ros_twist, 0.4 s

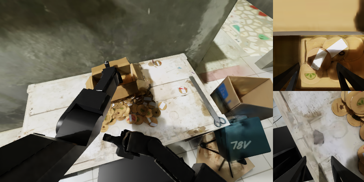R 282 87 78, 9 39 -91, 97 -22 0, 46. L 645 167 41, 28 10 -95, 33 -94 0, 70. Base. Camera 218 23 688, 49 -1 -87, -1 -100 1

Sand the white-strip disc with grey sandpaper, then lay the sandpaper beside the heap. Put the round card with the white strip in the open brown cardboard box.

right_twist: {linear: {x: 0.000, y: 0.000, z: 0.000}, angular: {x: 0.00, y: 0.00, z: 0.00}}
right_gripper: {position: 0.047}
left_twist: {linear: {x: -0.011, y: 0.000, z: 0.212}, angular: {x: 0.03, y: -0.02, z: 0.02}}
left_gripper: {position: 0.071}
cmd_vel: {linear: {x: 0.000, y: 0.000}, angular: {z: 0.000}}
